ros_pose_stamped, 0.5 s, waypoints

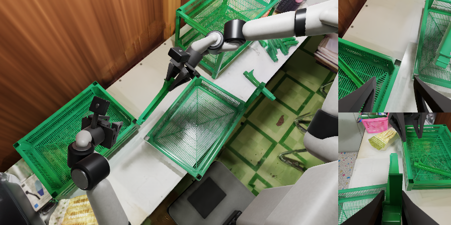R 466 -37 292, -3 88 -47, 100 3 0, 20. L 511 161 240, 26 -68 -69, -92 -40 4, 47. Camera 216 195 861, 29 -27 -92, -68 -73 0
right_pose: {position: {x: 0.4665, y: -0.0372, z: 0.2919}, orientation: {x: -0.599, y: -0.614, z: -0.356, w: 0.369}}
right_gripper: {position: 0.0199}
left_pose: {position: {x: 0.5114, y: 0.1609, z: 0.2401}, orientation: {x: 0.774, y: -0.495, z: 0.319, w: 0.233}}
left_gripper: {position: 0.0468}

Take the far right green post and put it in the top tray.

right_pose: {position: {x: 0.4665, y: -0.0374, z: 0.2915}, orientation: {x: -0.600, y: -0.617, z: -0.355, w: 0.366}}
right_gripper: {position: 0.0000}
left_pose: {position: {x: 0.4696, y: 0.1323, z: 0.2635}, orientation: {x: 0.658, y: -0.611, z: 0.321, w: 0.301}}
left_gripper: {position: 0.0476}
